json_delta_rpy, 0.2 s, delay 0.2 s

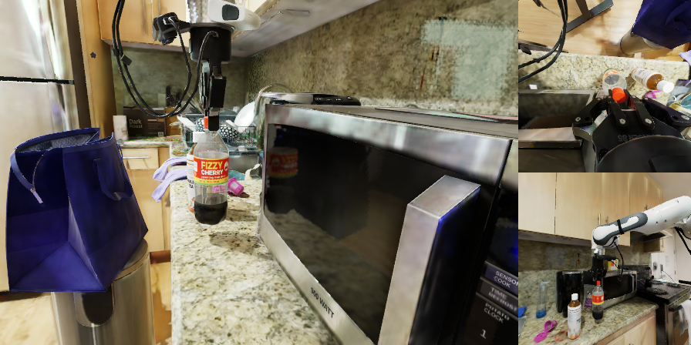R 667 -32 245, 0 0 -100, 43 90 0, 30. Camera 325 -487 307, 70 66 -27, 69 -72 4

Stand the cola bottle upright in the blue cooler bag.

{"arm": {"position": {"x": -19.3, "y": 33.0, "z": 38.0}, "rotation": {"roll": 0.0, "pitch": 0.1, "yaw": -3.9}, "grip": 0.00}}
